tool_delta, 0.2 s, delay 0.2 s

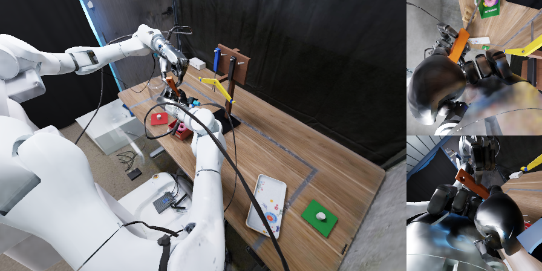R -122 425 604, 4 -9 100, 99 -15 -5, 23, tips -22 -144 243, -21 -178 243, -5 -142 145, 21 -138 143, 37 -147 131. L -129 389 594, -8 70 -71, 98 -8 -19, 23, tips -42 150 229, -42 185 228, -20 154 132, 0 155 130, 15 166 116. Camera 750, -1 76 65, 100 1 0

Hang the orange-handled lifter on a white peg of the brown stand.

R500500500500500500477 L500500500500500500490t500500500m500500500r500500500
